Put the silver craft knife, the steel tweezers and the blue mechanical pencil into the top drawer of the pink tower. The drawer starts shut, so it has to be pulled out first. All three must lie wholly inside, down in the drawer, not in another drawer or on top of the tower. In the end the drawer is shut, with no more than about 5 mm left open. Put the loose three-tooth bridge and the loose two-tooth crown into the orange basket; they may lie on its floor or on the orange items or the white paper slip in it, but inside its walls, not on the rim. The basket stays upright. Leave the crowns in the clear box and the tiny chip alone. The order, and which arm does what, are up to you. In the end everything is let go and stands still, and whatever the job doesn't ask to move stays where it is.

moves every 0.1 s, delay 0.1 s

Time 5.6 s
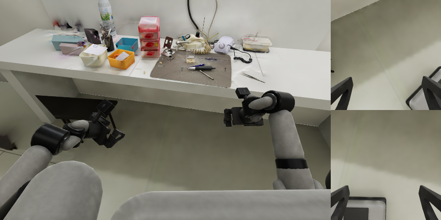C546 R573631361498588547600501502089e576603266 L452628349546571554575501434089e419584237

R498460501503500500500 L501462494500504500500e493458497
R499468501498502499500 L502473494499503499500
R498459501503500500500 L500462494500504500500
R499468501500501499500 L503474494499503499500
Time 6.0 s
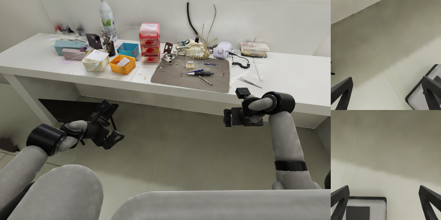C546 R572627359498588548600501502089e575600264 L452624345548571552572501431089e418578234

R499478501498502499500 L500484498
R500490501497502499500 L503495498
R498490503 L496495501
R500494503 L497496502
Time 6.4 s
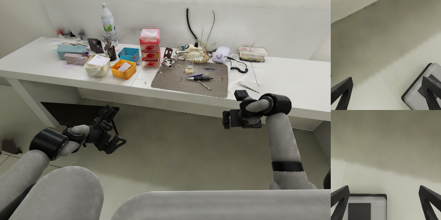C546 R568633363499589546600500501089e571604269 L451630348551571549571499429089e415581239

R501496503 L497499502
R500497503 L498500501
R500497503
R500497501
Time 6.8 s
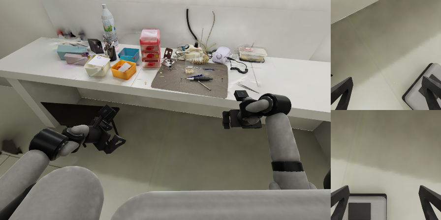C546 R570635359499589546600500501089e572606264 L451632344550571550571499430089e416583234

R500498501
R500497501
R500498501
R500498501
R500498501
R500498501
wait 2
B505501501
B510502501
B514503501
B518504500
B519504500
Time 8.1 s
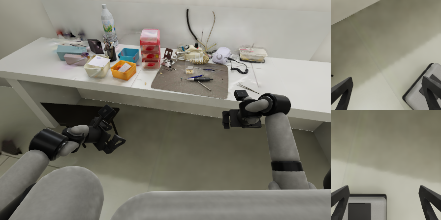C546 R570637358500589546600500501089e572607263 L452634343550571550571500429089e416584233

B519505501
B519505501
B519505500
B519505500
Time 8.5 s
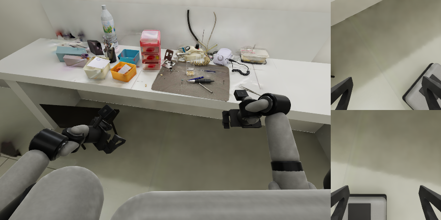C546 R570633362499589546600500502089e573603267 L451630345549571551572500431089e418581234

B519505501
B518505501
B518505501
B518504501
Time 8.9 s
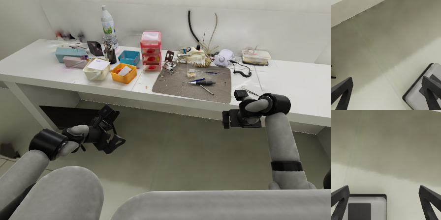C546 R569639361500589546600500501089e571610266 L450637346550571550571500429089e415587236

B519504501
B519504501
B519505501
B519505501
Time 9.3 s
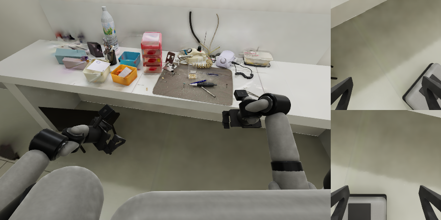C545 R572634362500589546600500501089e574605268 L454631348550571550571500429089e418582238

B519505501
B519505500
B519505501
B519505501
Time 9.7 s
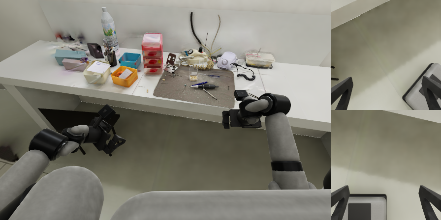C546 R570633364500589546600500501089e573604269 L452630349550571550571500429089e417581239

B519505501
B519505501
B518505501
B518505501
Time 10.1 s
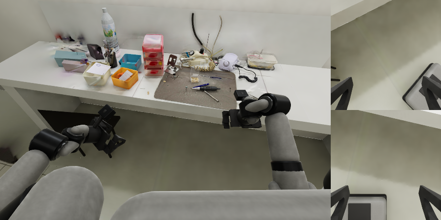C545 R570632362500589546600500501089e572602267 L452629347550571550571500430089e417580237

B518505501
B519504500
B519504500
B519504501
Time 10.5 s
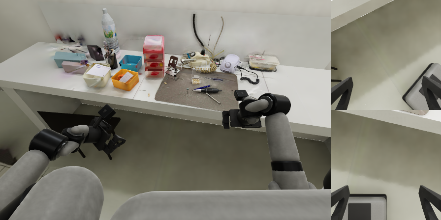C546 R572635362499589546600500502089e575605268 L454632346550571550572500430089e420583236

B519505501
B519505501
B519505501
B519505501
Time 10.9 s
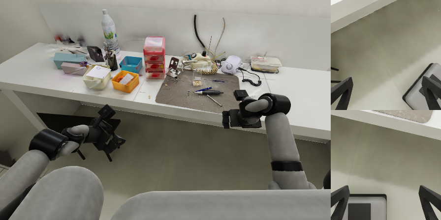C546 R571637362499589546600500503089e575607267 L453634345549571551572500431089e420584234

B519505501
B519505501
B518505501
B518505501
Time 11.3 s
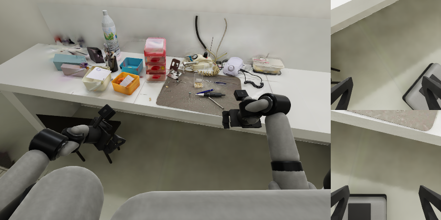C546 R571636358499589546600500501089e573606263 L452633342550571550571500430089e418583232

B518505501
B519505500
B519505500
B519505501
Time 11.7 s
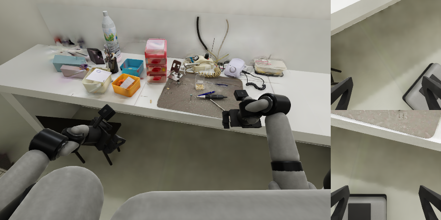C545 R572634361499589546600500501089e575604266 L454631345550571550571500430089e419582235

B519505501
B519504501
B519504501
B519504501
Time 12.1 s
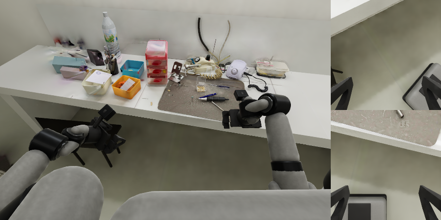C546 R573638360500589546600500500089e574609265 L454635346551571549570500429089e418586237

B519505501
B519505501
B519505501
B519505501
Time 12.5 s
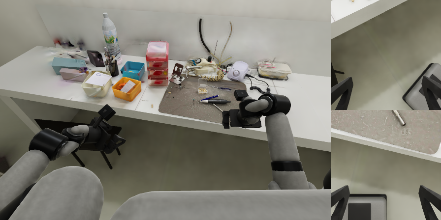C545 R575633361499589546600500501089e577603266 L456630346550571550571500430089e421580236

B518505500
B518505500
B518505501
B519505501
